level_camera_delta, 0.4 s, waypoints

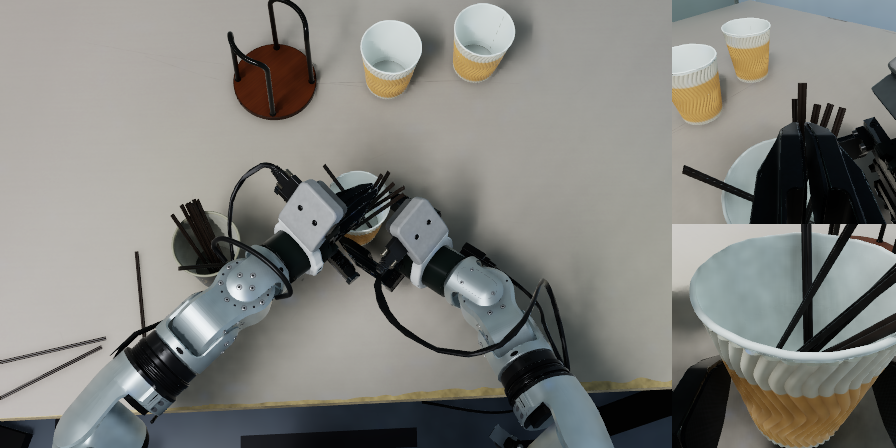R 29 900 314, -75 26 61, 63 0 78, 62. L 33 825 316, 72 19 67, 68 2 -74, 3. Camera 939, 0 95 32, 100 0 0

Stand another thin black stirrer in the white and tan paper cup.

R500500500500500500497 L500500500500500500530
